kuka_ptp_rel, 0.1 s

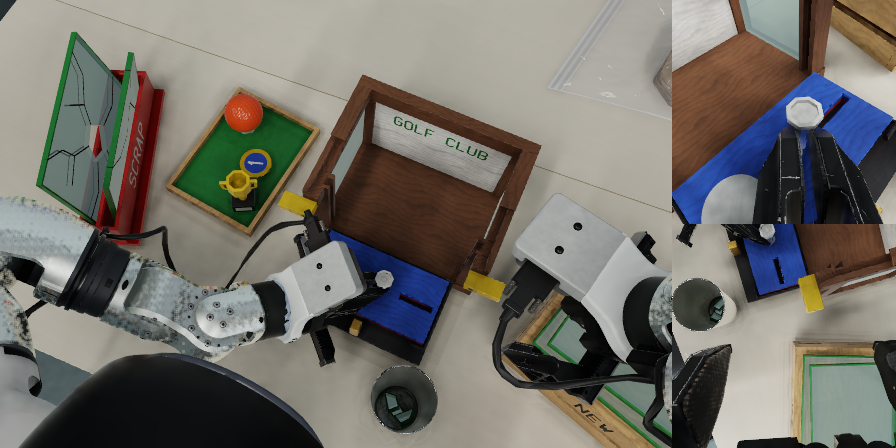R joints -106 -77 68 -10 49 60 67, 278 -120 192, 10 41 -91, 97 -22 0, 82. L joints -69 62 -96 -31 -68 -4 37, 274 12 55, 66 -61 -43, -69 -73 -3, 7. Camera 99 -34 681, 32 17 -93, 46 -89 0

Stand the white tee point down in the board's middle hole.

R: GRIP(83.2)
L: PTP_REL {A1 -0.24, A2 0.32, A3 0.16, A4 -0.60, A5 -0.27, A6 0.25, A7 0.15}
L: GRIP(0.0)
